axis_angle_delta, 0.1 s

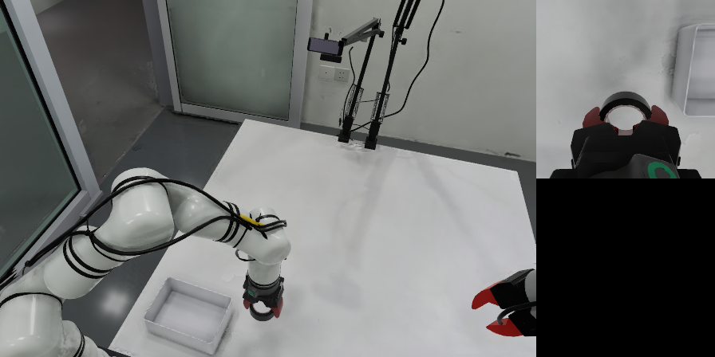R 216 -280 93, 0 0 -100, 1 100 0, 54. Camera -168 -396 805, 70 21 -68, 31 -95 3

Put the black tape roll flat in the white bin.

position: -0.2 1.0 0.0; rotation: 0.68 -0.71 0.18 0.1; gripper: 1.2
